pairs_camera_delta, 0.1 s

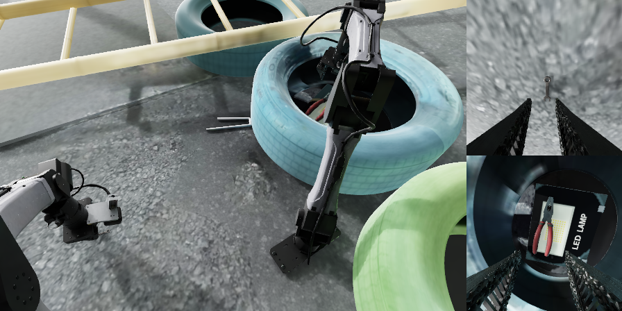R 318 -240 817, 8 36 93, 85 46 -25, 69. L -383 205 702, -2 57 82, 35 77 -53, 38. Camera 709, 0 -60 -80

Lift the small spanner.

R: position x=-39 y=-13 z=-72 rotation rx=+3.9 ry=-5.6 rz=-17.8 grip=+1 | L: position x=-1 y=+13 z=+7 rotation rx=-2.3 ry=+0.5 rz=-0.9 grip=-1
